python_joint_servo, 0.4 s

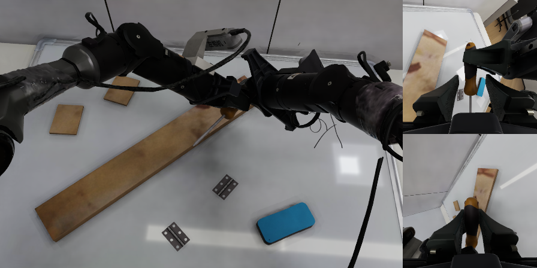R joints 23 100 -63 45 17 24, 414 -90 165, 52 46 -72, -44 -57 -69, 28. L joints -29 119 -89 -55 47 29, 380 -57 174, 7 -74 -67, -46 -62 64, 55. Camera 10 -23 704, 49 3 -87, 6 -100 0
right.servo_j([0.394, 1.752, -1.096, 0.777, 0.305, 0.419])
right.gripper.move(0.028)
left.servo_j([-0.501, 2.069, -1.552, -0.960, 0.815, 0.510])
left.gripper.move(0.055)

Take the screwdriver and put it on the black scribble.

right.servo_j([0.379, 1.761, -1.112, 0.741, 0.328, 0.435])
right.gripper.move(0.000)
left.servo_j([-0.403, 1.949, -1.515, -0.886, 0.927, 0.485])
left.gripper.move(0.056)
